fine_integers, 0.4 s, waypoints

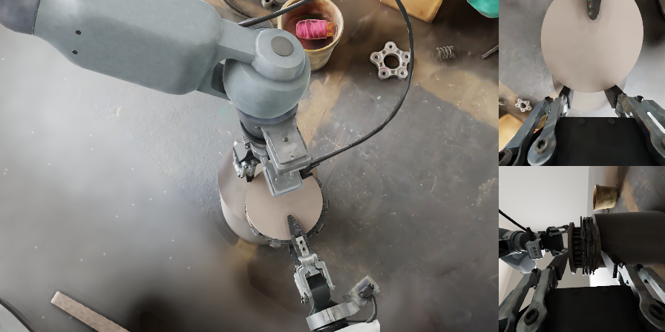R 403 -90 177, 46 89 0, 0 0 -100, 64. L 443 -14 167, -6 -10 -99, -89 46 0, 51. Camera 207 -187 1204, 21 19 -96, 67 -74 0
40282,-9019,17650,-15377,3696,-3765,6384,44308,-1356,16744,15853,-25908,870,5144

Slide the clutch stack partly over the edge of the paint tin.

40207,-8979,17621,-15364,3702,-3762,6317,44093,-1655,16760,15785,-25904,910,5030
